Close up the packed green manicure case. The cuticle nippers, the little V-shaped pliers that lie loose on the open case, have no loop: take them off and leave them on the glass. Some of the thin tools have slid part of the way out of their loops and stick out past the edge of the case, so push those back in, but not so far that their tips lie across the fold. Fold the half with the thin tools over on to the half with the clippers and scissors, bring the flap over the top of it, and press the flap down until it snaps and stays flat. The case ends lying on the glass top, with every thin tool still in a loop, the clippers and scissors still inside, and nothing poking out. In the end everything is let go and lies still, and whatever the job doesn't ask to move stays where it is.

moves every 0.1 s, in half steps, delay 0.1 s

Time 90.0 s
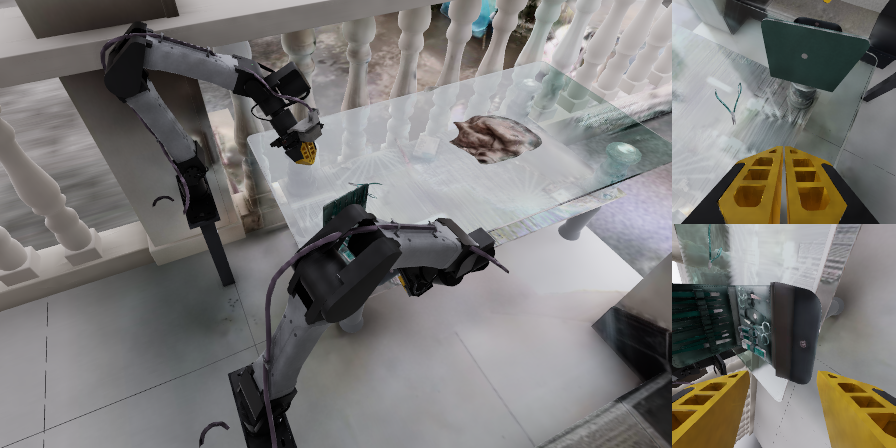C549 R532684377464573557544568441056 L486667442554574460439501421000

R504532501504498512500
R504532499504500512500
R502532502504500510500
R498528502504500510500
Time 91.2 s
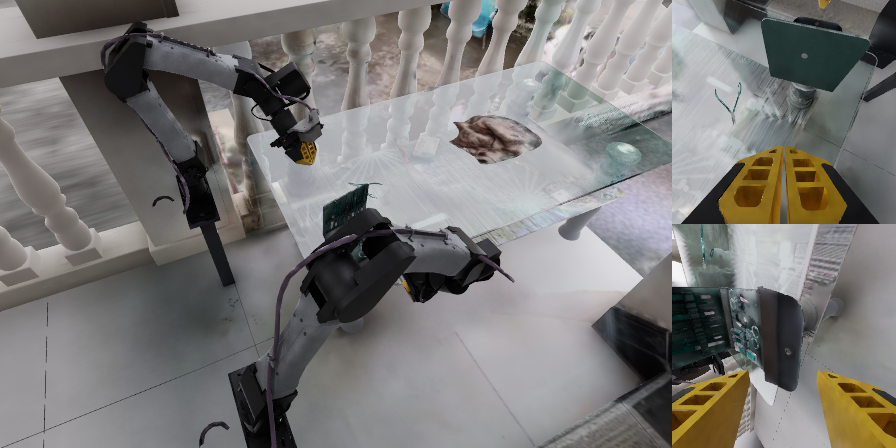C549 R534688376462572558543569443056 L486667442554574460439501421000

R496504501
hold
hold
hold
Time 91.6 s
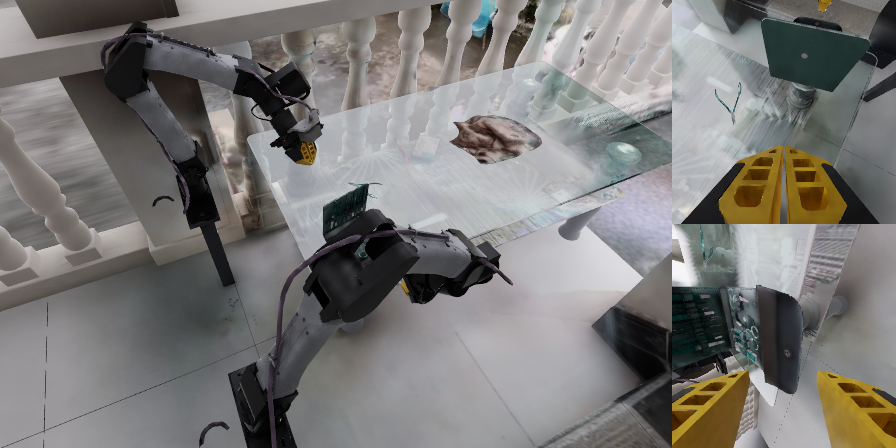C549 R534690377460570559541571443056 L486667442554574460439501421000

hold
R488476500
R474450502
R459430510 L502500498
R448410518503502493500
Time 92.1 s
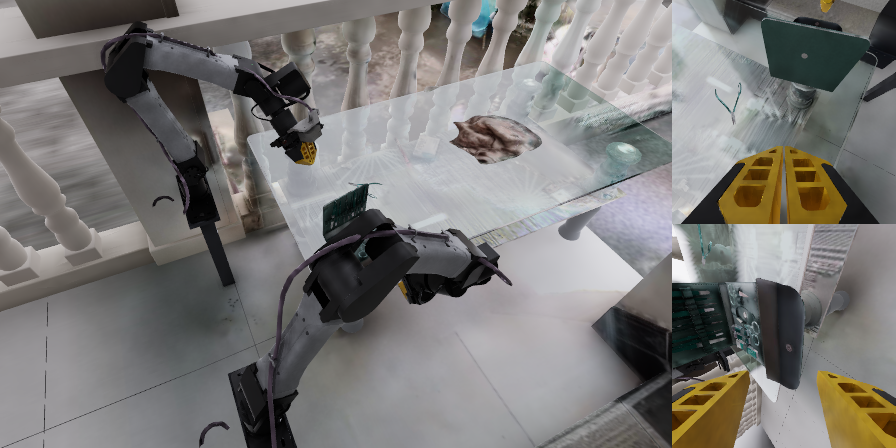C549 R532688376458570558540571442056 L486667442554574460439501421000

R452424518503500493500
R441438521 L512500488495500495500
R433448525 L523502478493502491500
R433454523 L518506475491502495500
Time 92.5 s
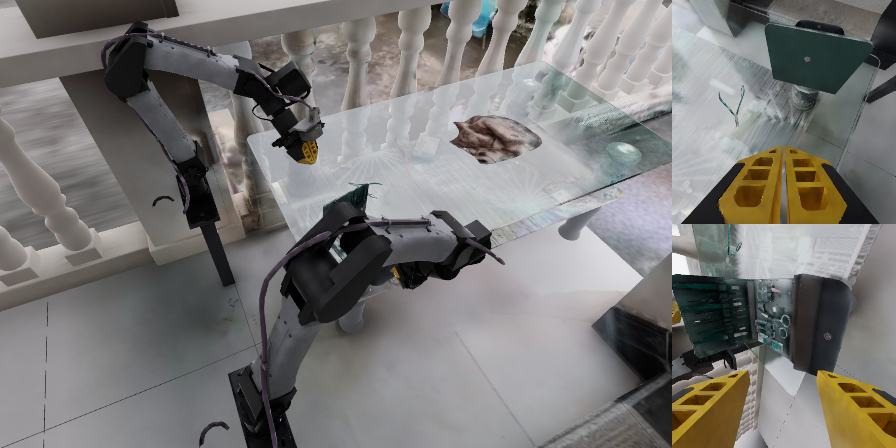C549 R528678379461570559543571444056 L487666443556573460439503421000

R432448531 L524518456485504496500
R431450535 L537522440480506491500
R436458530 L525530439479506495500
R435466534496506503500 L518540436476504502500
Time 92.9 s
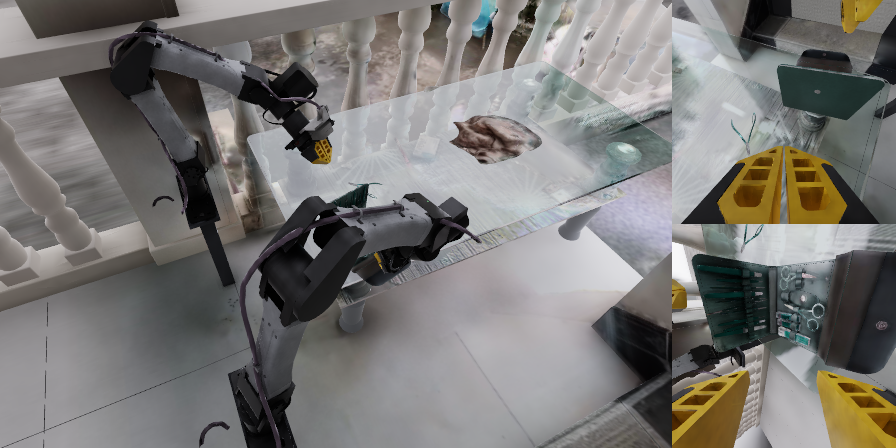C549 R517672385459570559543572445056 L497664439565562456439509422000

R435474540496506501500 L528538433475504498500
R440482534494506501500 L521536440478504499500
R441486536494506501500 L513542441479504505500
R447492537494508499500 L517540443480504503500
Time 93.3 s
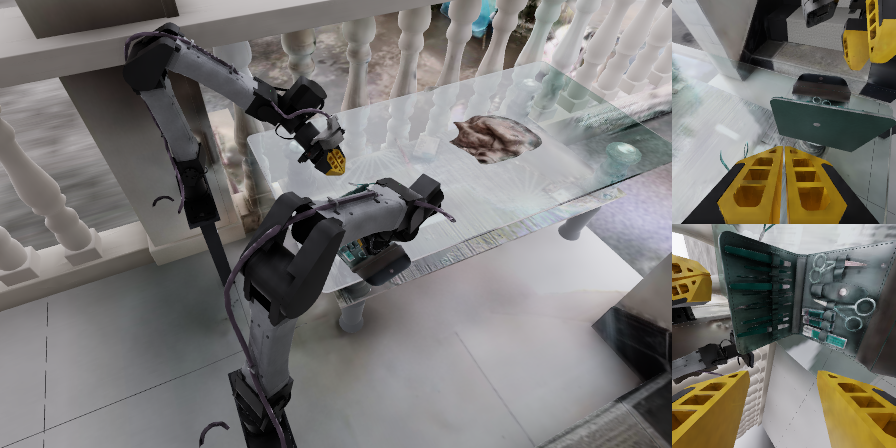C549 R509669392458569559543572446056 L504665432569553450437509422000

R449498534494508499500 L515536443482504503500
R455500525494508501500 L504540449485502508500
R472500513494508499500 L497538456490500512500
R481498505494508499500 L498536462494500511500
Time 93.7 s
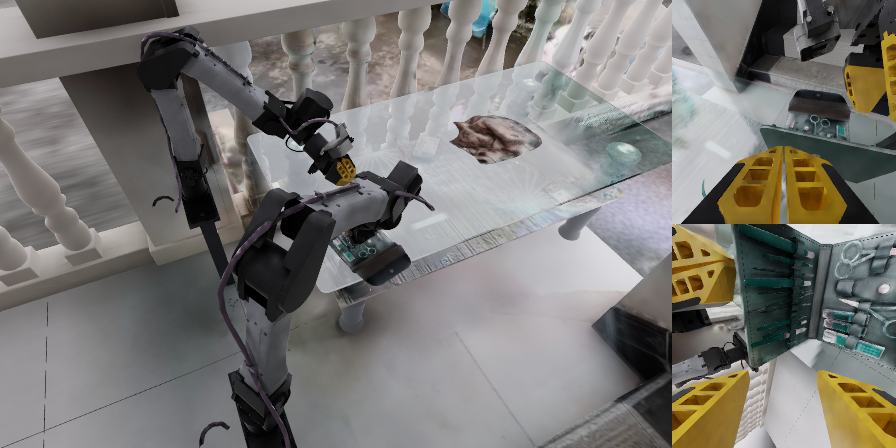C549 R502669400458569559542572445056 L511666424571544445436506423000

R486498498495506497500 L501534467496498511500
R489498496495504497500 L506528471499498508500
R491498491497504496500 L508524472501496508500
R491498491497502494500 L514518474503496506500
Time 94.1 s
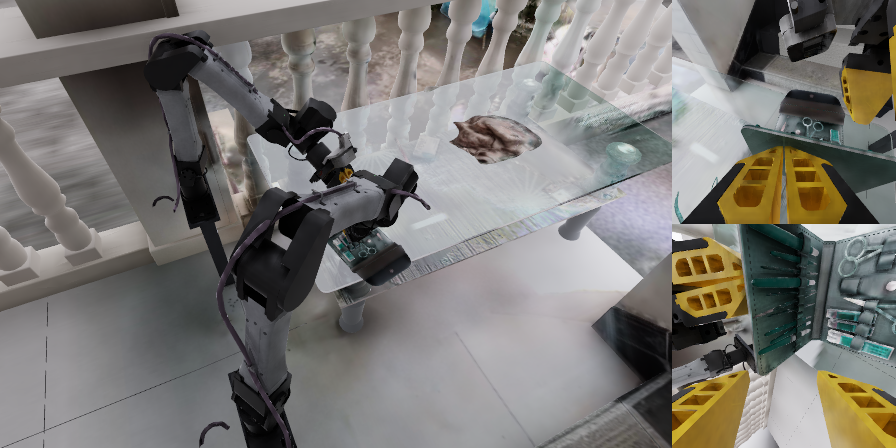C549 R501669401458569559540572444056 L512670419568546443435502424000

R496504484497502494500 L520514473503496506500
R503508477497502494500 L524516470505496505500
R512516470 L523522468505496507500
R517518467 L523530466507496509500
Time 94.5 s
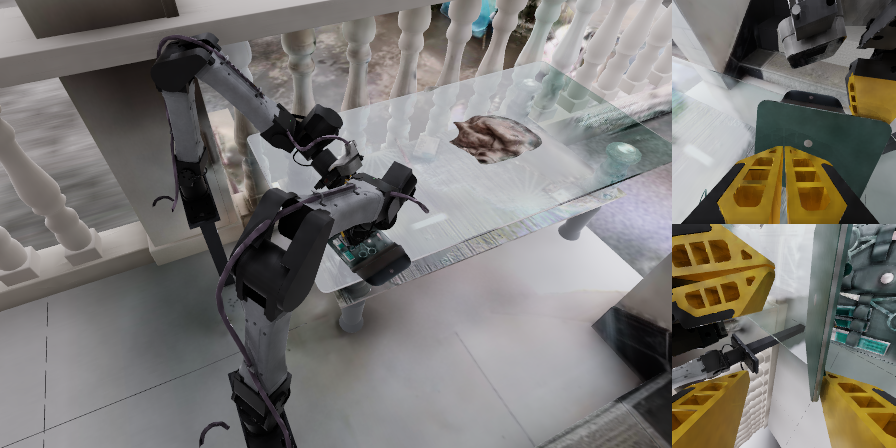C549 R500672400458571557540571442056 L515672415567548443435502424000

R525524464501500492500 L521536468510496513500
R523528466501498492500 L520538471510496513500
R520532471501498492500 L518538475512496512500
R520540473499498492500 L515538477512496512500
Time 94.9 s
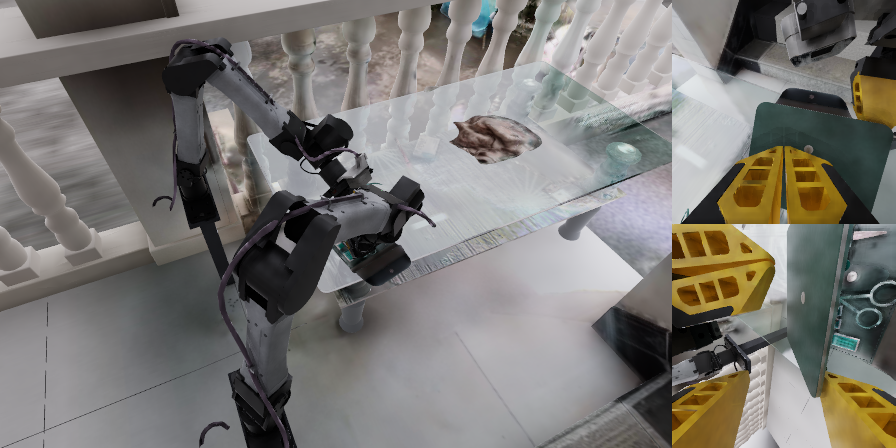C549 R504676395459571557540570441056 L519677410564554445435501424000

R516546473497498492500 L513538480512496512500
R514552475495498493500 L511538480512496512500
R514548474493498495500 L508532485511498508500
R516542471493498497500 L504528487509498507500
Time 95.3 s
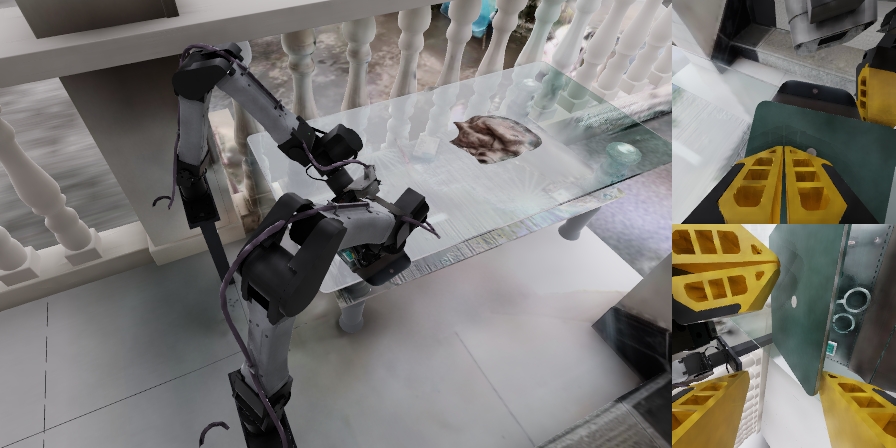C549 R506681392461572557542569441056 L521682407561560449435501424000

R519528469 L501520492507498505500
R519520467 L499516492507498503500
R528512461 L498520490507500503500
R538506460 L498526490507500505500
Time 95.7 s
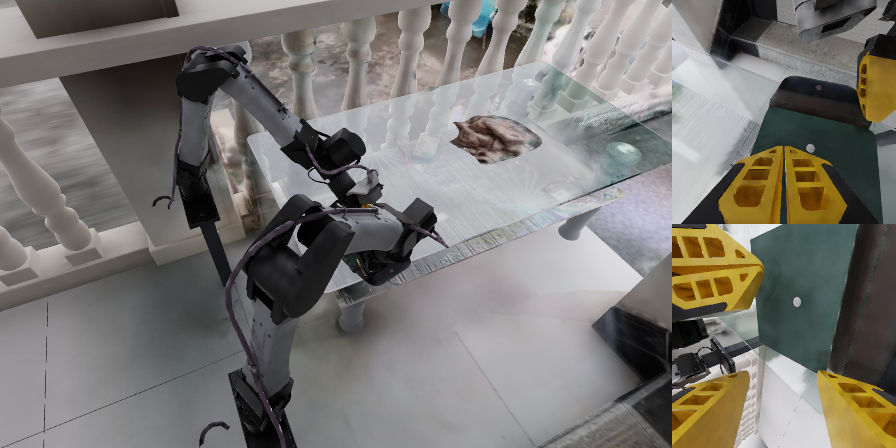C549 R510683388462574556543568440056 L522684407560562450436501423000

R559502461 L498532488507500505500
R578494468506496497500 L498532488507500507500
R560494483509496495500 L498524488507500505500
R560502485512494496500 L497516492505500503500
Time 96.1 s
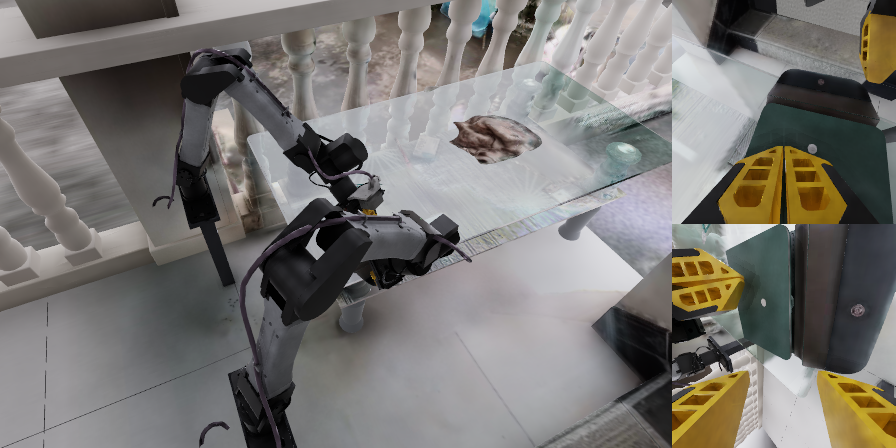C549 R518684380461574555540567437056 L522687406559564451436501423000

R564508482512494500500 L493510495
R557508487510496500500 L493510495
R553518488510496498500 L483494507
R543522493510494498500 L472478516
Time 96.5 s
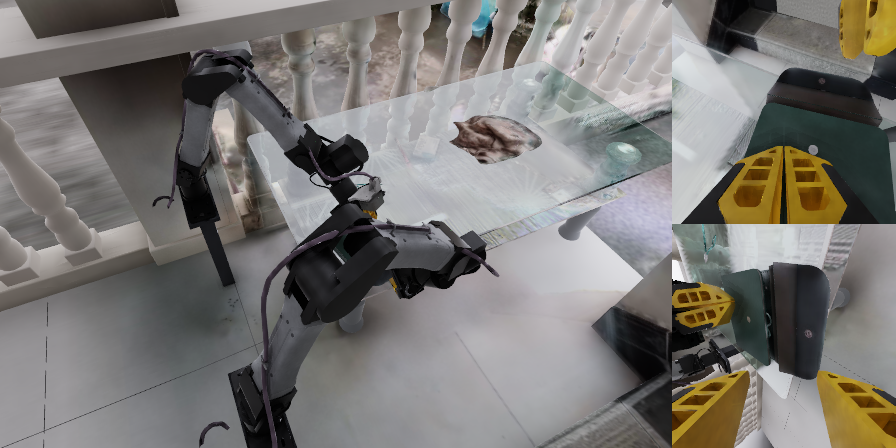C549 R528686376461572557540569439056 L522688406559565452436500423000

R540534498508496499500 L459460533
R532542497506496499500 L448440544504500497500
R520534501 L452450546
R517518503 L445464547
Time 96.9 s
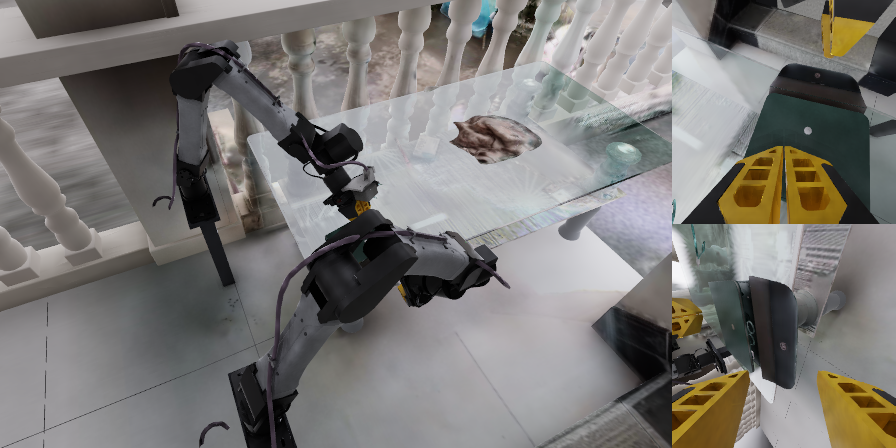C549 R532691375459571557540570441056 L518682411558566453437500423000

R515504506506500497500 L435478551504500501500
R513498506506500497500 L426482558505500503500
R511498504 L428476560504500501500
R511498504 L428476560
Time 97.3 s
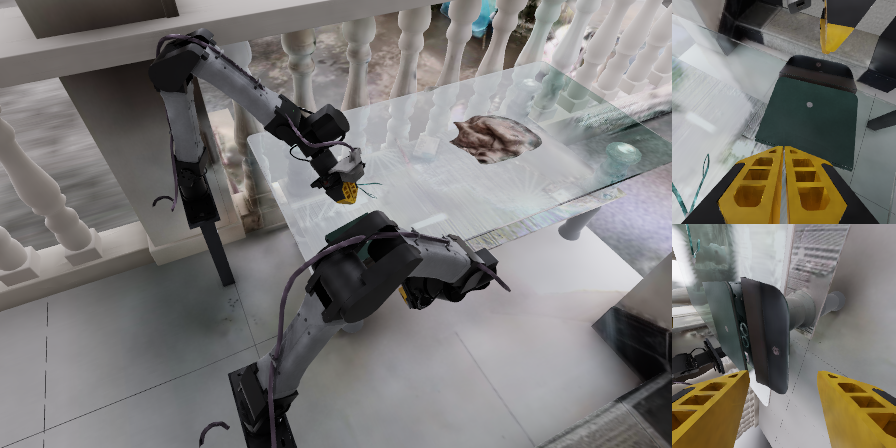C549 R533693375459571557540571442056 L510676420558568455439501421000

R511500504 L431480553502502502500
R509500503 L445490535
R504502501 L451494526
L451498524503504504500
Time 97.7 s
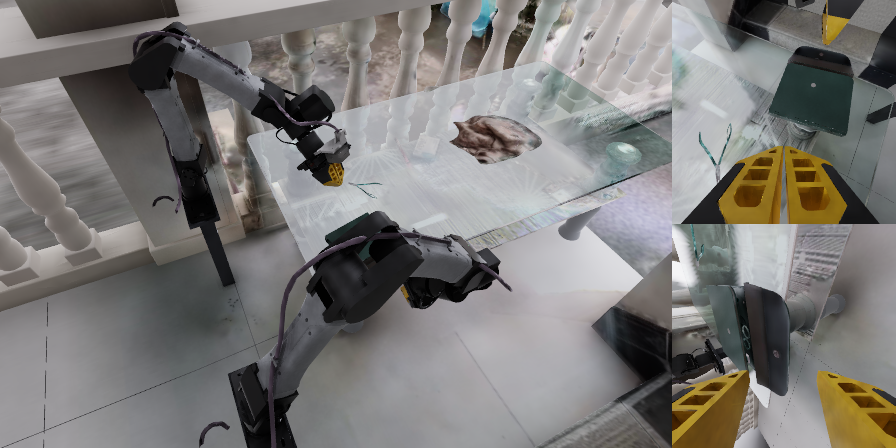C549 R534693375459570558541571443056 L502672429559568457440502420000

L453500523
L460498518
L464502516
L463506512
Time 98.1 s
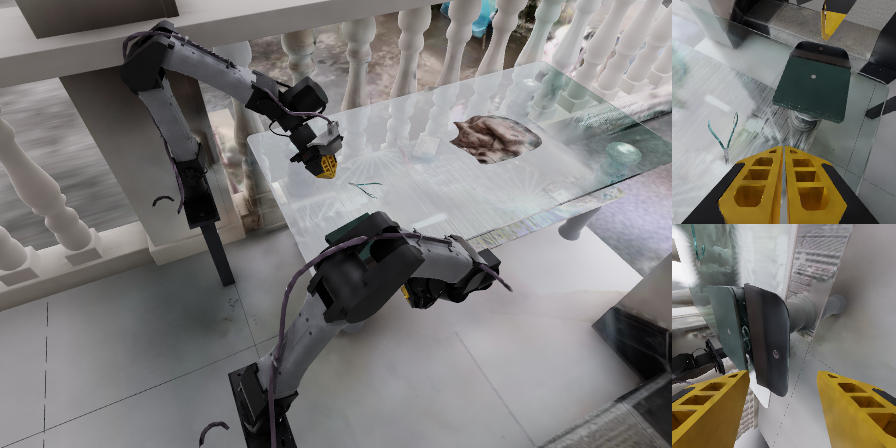C549 R534693375459570559541571443056 L498669433559569458440502420000

L467508509
L467506507501502504500
L469508507
L469506507
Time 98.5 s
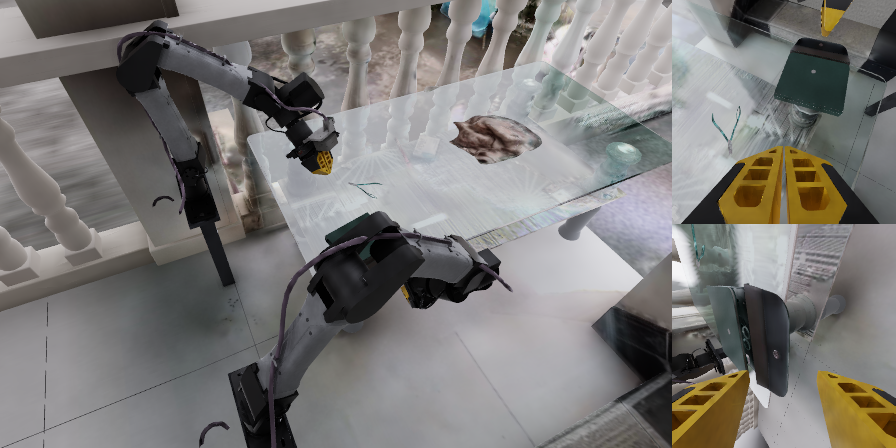C549 R534693375459570559541571443056 L496669436559569458440502420000

L472508504
L476510500
L479512497
L479514495
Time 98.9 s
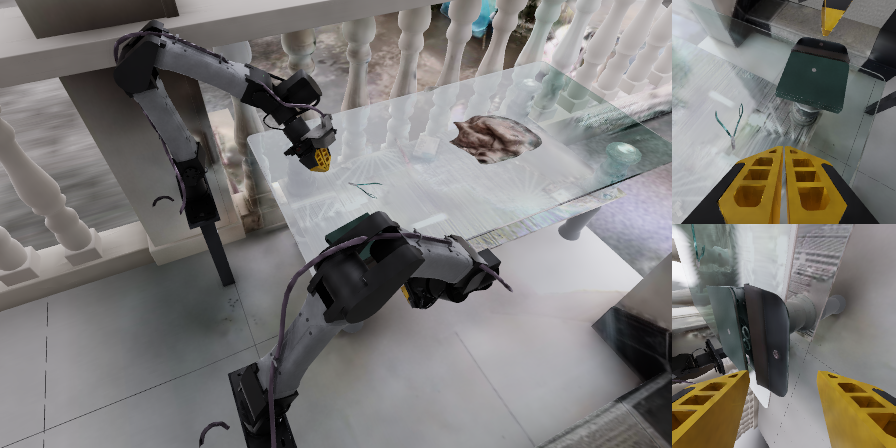C549 R534693375459570559541571443056 L495668437559569458440502420000

L479514497
L483510497
L492506499
L496502499
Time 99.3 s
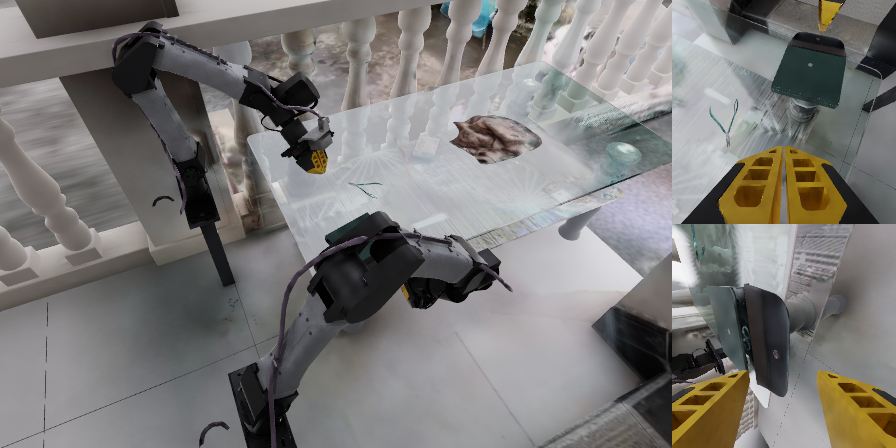C549 R534693375459570559541571443056 L493669437557570457439501420000

hold
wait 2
R490506514500502500500 L500502500500500500540
R478510528500506500500 L500500500500500500540
R464508532497508505500 L500500500500500500540
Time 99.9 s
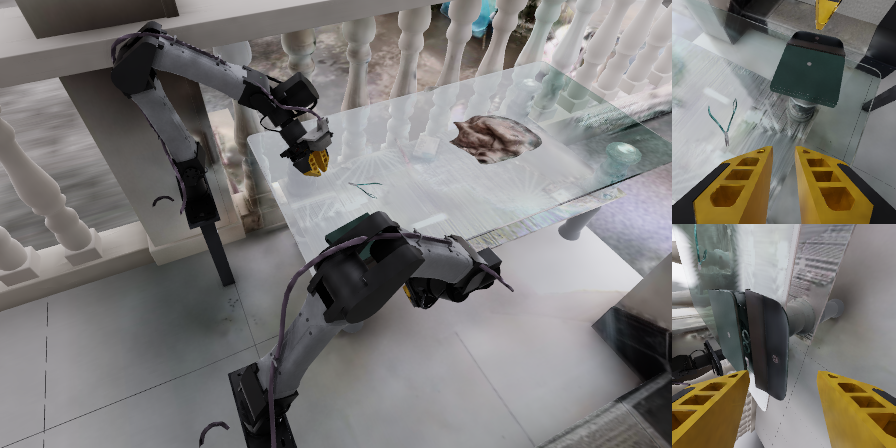C549 R536693377462570560543571444057 L492669437557570457439501421028

R446504529494508511500 L500500500500500500540
R453480522495506509500 L500500500500500500540
R464460514495506507500 L500500500500500500526
R473436510 L500500500500500500511
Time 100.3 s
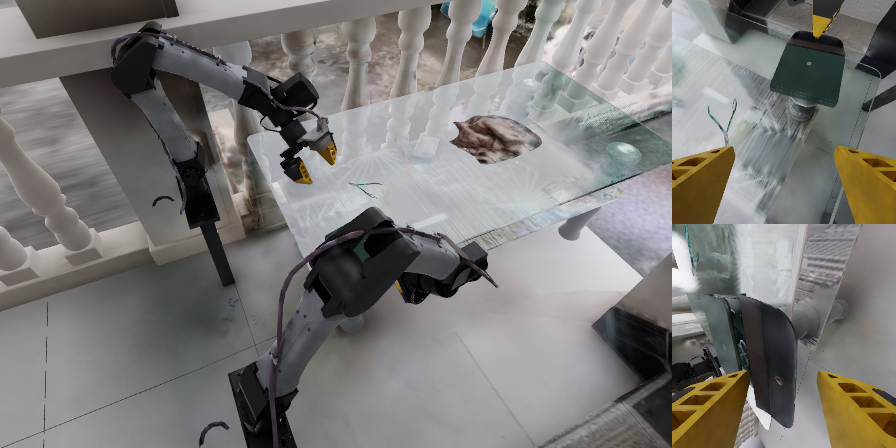C549 R532696381462570560539571442057 L492669437557570457439501421087

R476424512
R475418522
R477416532503500493500
R468418543503500493500
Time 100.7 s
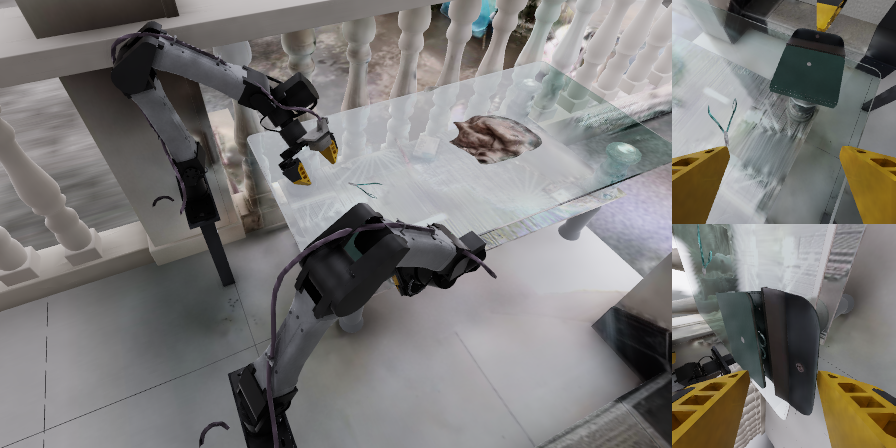C549 R530690382461571559537571440057 L492669437557570457439501421093

R463422548501500494500
R459436551497500494500
R457450551493502491500
R455468551484502486500
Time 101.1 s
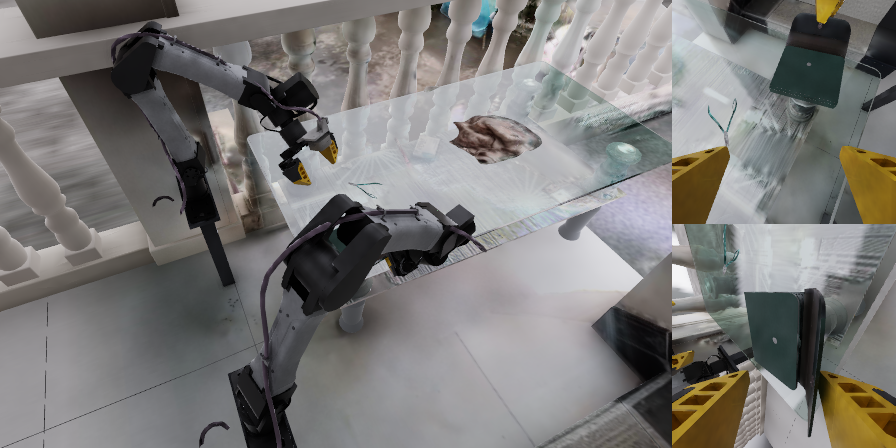C549 R525683390461571559539570441057 L492669437557570457439501421093

R458480553479504481500
R463494550472506474500
R470508543465506469500
R481518533465508469500
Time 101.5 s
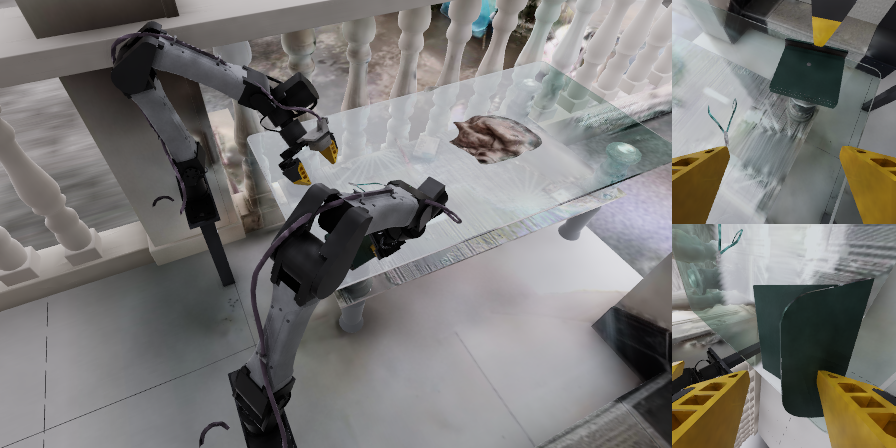C549 R517683399465579550545561435057 L492669437557570457439501421093

R492530524467508471500
R493544509468508479500
R494550503473508482500
R497550496475506486500
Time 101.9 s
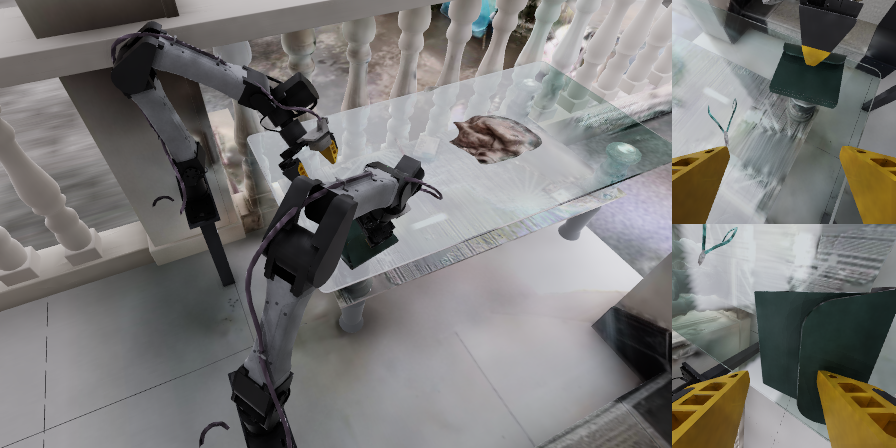C549 R514685404476589540551546428057 L492669437557570457439501421093

R499546494478506487500
R499532494484504488500
R497528494486504490500
R497526494487502492500
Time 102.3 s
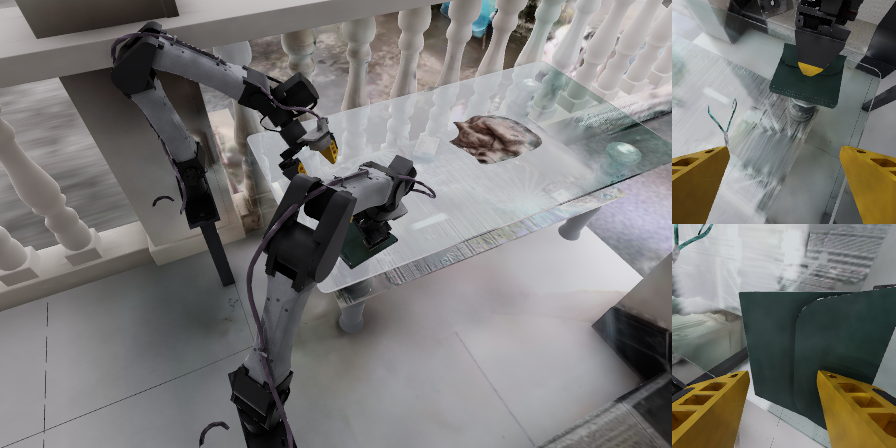C549 R514688405480592535552540425057 L492669437557570457439501421093

R497524494489502494500
R499510494489502496500
R499496492489502496500
R504472485491502495500
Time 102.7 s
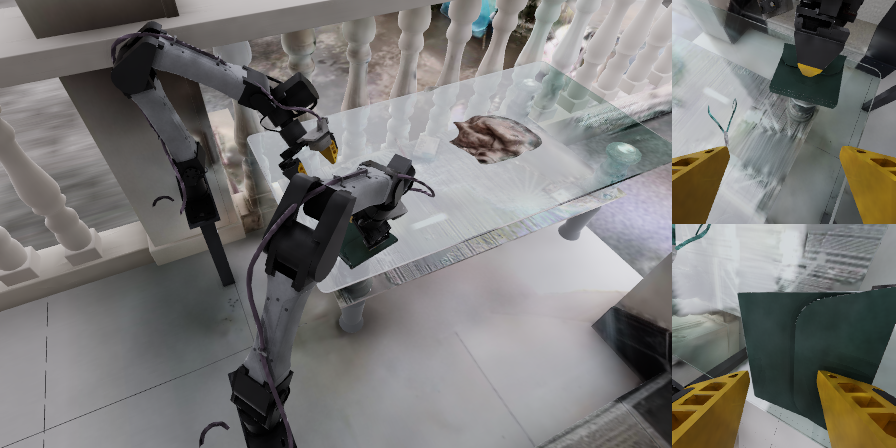C549 R514689405481592534552539424057 L492669437557570457439501421093

R507448479495502495500
R515430469501500496500
R522418462508500497500
R529412463514500496500
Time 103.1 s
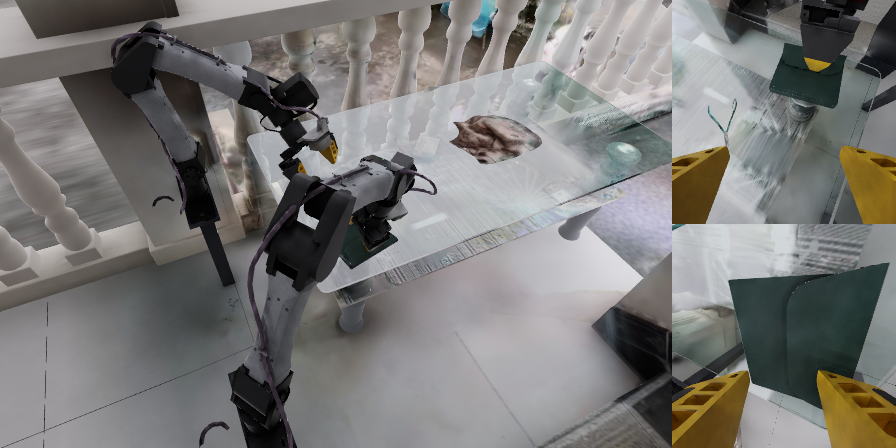C549 R514686401478594528551535421057 L492669437557570457439501421093

R526412470517498495500
R514422475516496496500
R508434476514496496500
R507442481512496496500
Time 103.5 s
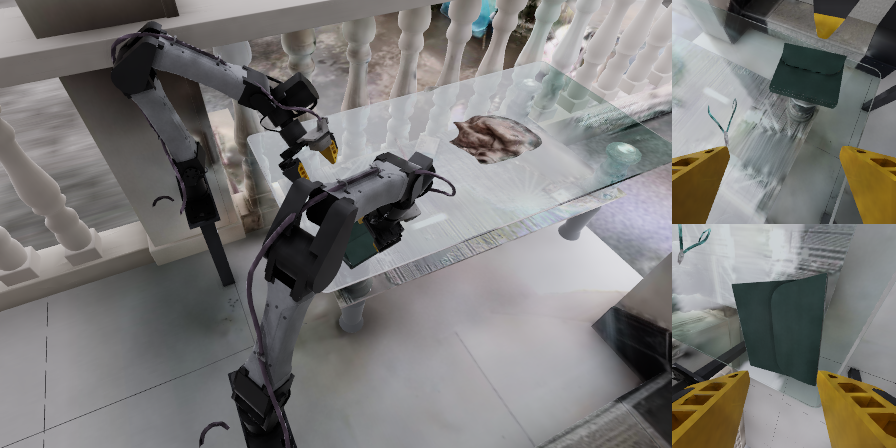C549 R518678395477592532549539422057 L492669437557570457439501421093

R503446483512498496500
R502448486511498494500
R502448486509498495500
R500450484507498495500
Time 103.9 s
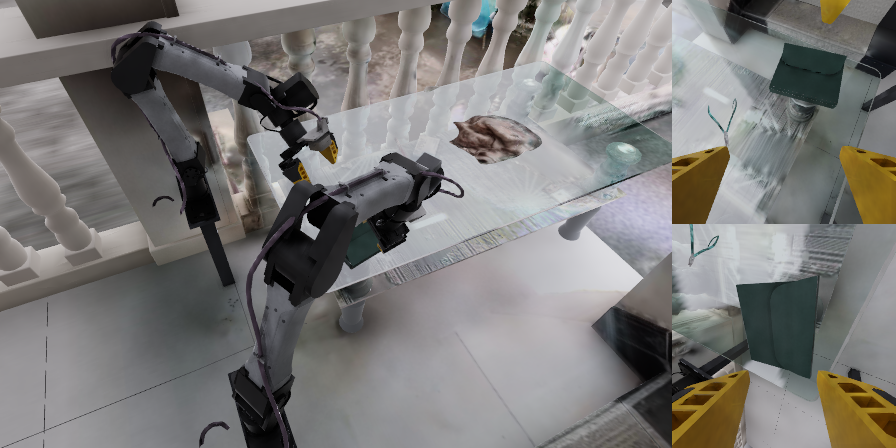C549 R520675393476591534549542423057 L492669437557570457439501421093

R501454484508498497500
R502454488509498495500
R501454492509498493500
R497458494509498493500
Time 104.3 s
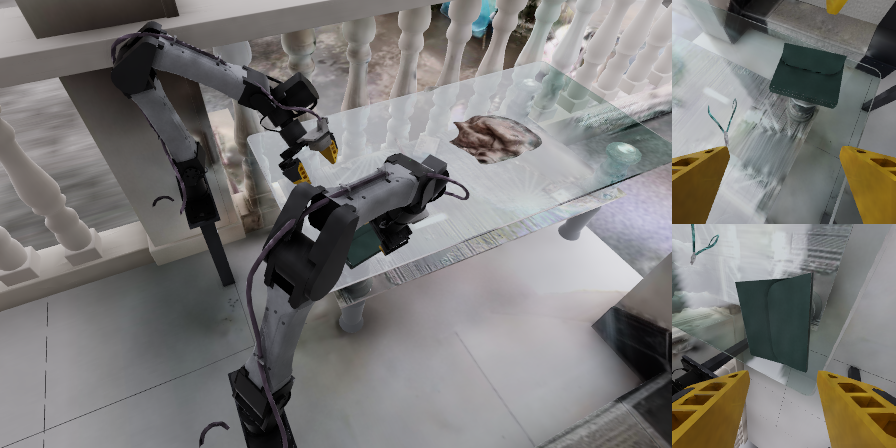C549 R521674391475590535548543424057 L492669437557570457439501421093

R495460497507498493500
R495464495505500495500
R497464494505500495500
R497464494505500493500
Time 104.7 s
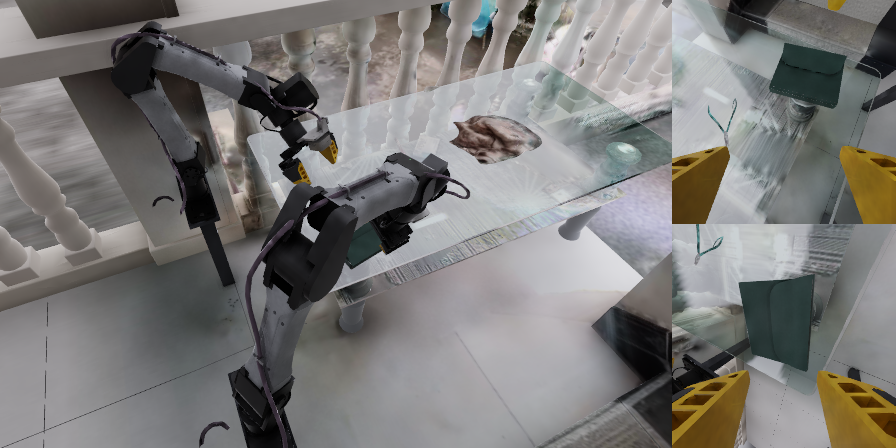C549 R521673391475590535549543424057 L492669437557570457439501421093

R500468498505500493500
R500480498
R500496498
R500504498
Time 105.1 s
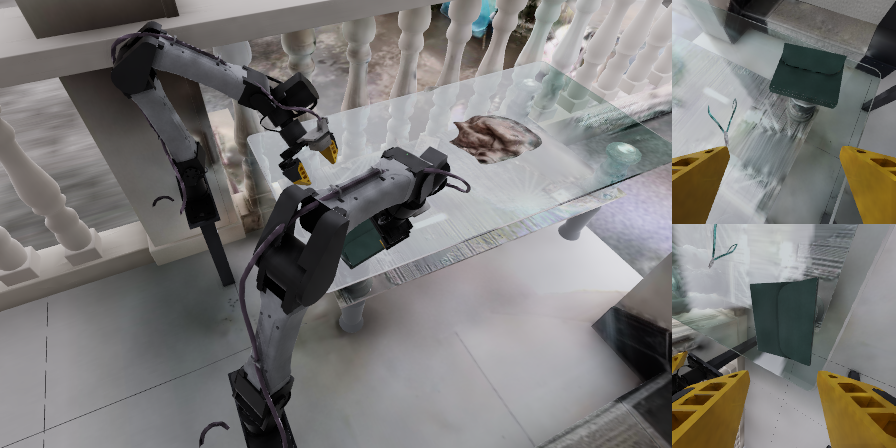C549 R521668390478590538550544426057 L492669437557570457439501421093

R500506498
R500506498
R500504498
R500506498
R500504498
R500504498
R500504500
R500504500
R500504500
hold
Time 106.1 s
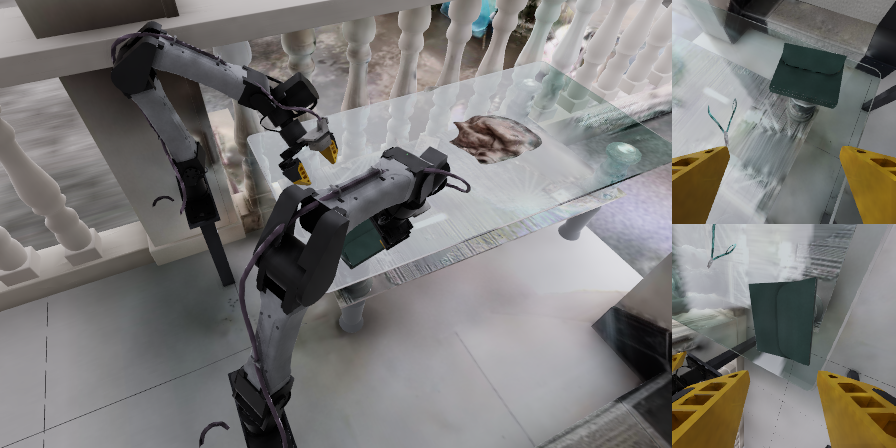C549 R521668390478590538550544425057 L492669437557570457439501421093

hold
hold
hold
hold
